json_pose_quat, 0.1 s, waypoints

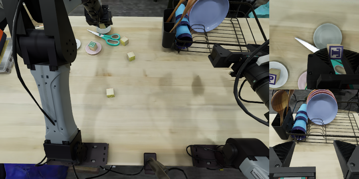R 309 -244 221, 97 1 -25, 1 -100 0, 92. L 586 225 61, 48 2 -88, 6 -100 1, 28. Camera 20 56 526, 41 1 -91, 2 -100 0
{"right": {"position": [0.309, -0.244, 0.221], "rotation": [0.005, -0.792, -0.004, -0.610], "gripper": 0.092}, "left": {"position": [0.586, 0.225, 0.061], "rotation": [0.005, -0.969, -0.029, -0.247], "gripper": 0.028}}

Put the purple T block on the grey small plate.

{"right": {"position": [0.309, -0.244, 0.222], "rotation": [0.002, -0.794, -0.002, -0.609]}, "left": {"position": [0.593, 0.228, 0.055], "rotation": [0.002, -0.971, -0.025, -0.237], "gripper": 0.022}}
